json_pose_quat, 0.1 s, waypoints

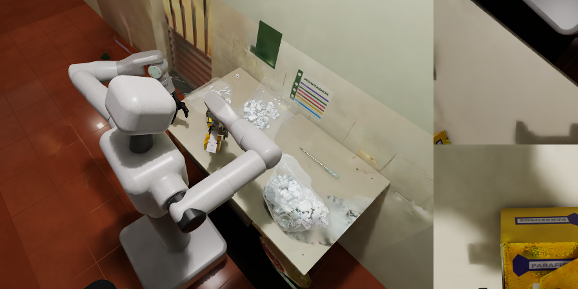R 370 102 68, 13 12 -98, -66 75 0, 49. L 277 292 102, 7 -38 -92, -64 69 -33, 60. Camera -102 -506 1127, 34 45 -83, 80 -60 1
{"right": {"position": [0.370, 0.102, 0.068], "rotation": [0.083, -0.353, 0.931, 0.031], "gripper": 0.049}, "left": {"position": [0.277, 0.292, 0.102], "rotation": [0.032, 0.341, -0.920, 0.192], "gripper": 0.060}}

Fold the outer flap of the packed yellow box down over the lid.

{"right": {"position": [0.364, 0.094, 0.098], "rotation": [0.082, -0.358, 0.930, 0.031], "gripper": 0.050}, "left": {"rotation": [0.032, 0.342, -0.919, 0.193]}}
